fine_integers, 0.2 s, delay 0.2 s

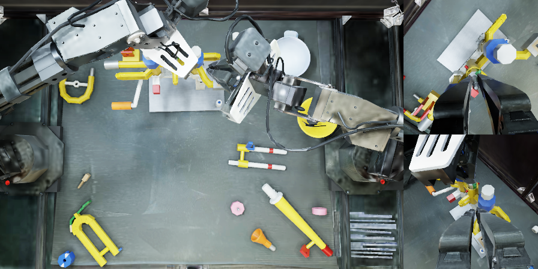R 169 -36 309, 41 73 -54, 84 -53 -7, 0. L 214 45 270, 17 -20 -96, -69 -73 3, 6. Camera 1 -5 857, 8 -2 -100, 0 -100 2
16922,-3552,30892,-21093,-11077,-10885,0,21432,4519,27024,27829,-10997,3566,648

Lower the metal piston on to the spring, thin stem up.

16925,-3563,30875,-21105,-11096,-10886,0,21428,4622,26732,27867,-11051,3547,1970
